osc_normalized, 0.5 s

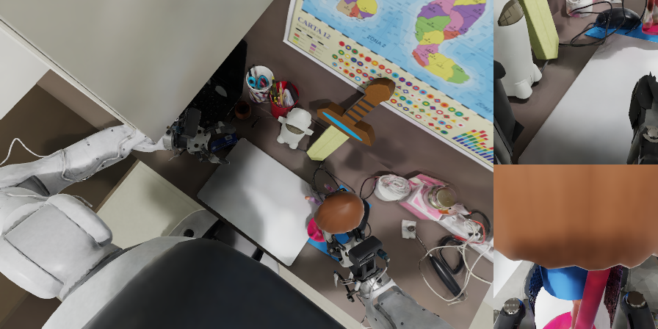R 326 -146 178, 43 89 -17, 89 -44 -9, 45. L 332 180 173, 45 -89 1, -89 -45 -1, 81. Camera 202 30 856, 16 12 -98, 59 -81 0

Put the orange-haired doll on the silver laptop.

[-0.160, 0.338, 0.013, 0.251, -0.159, 0.505, 1.00, -0.167, -0.424, -0.029, 0.003, -0.062, -0.444, -0.44]
